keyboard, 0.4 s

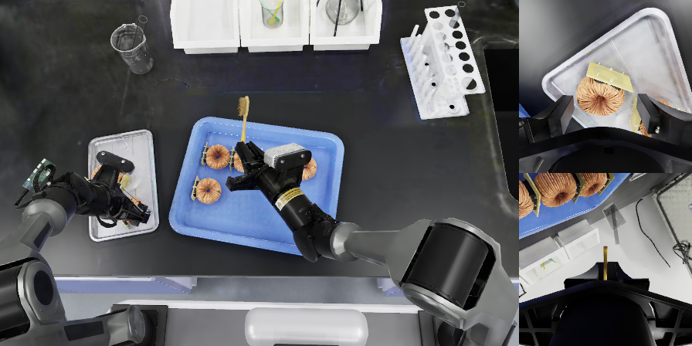R -72 711 327, -56 16 81, -75 -51 -41, 4. L -337 822 255, 8 97 21, -92 -1 39, 74. Camera 856, -6 93 36, 100 7 0

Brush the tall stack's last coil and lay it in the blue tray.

R> x4 L> d1 f3
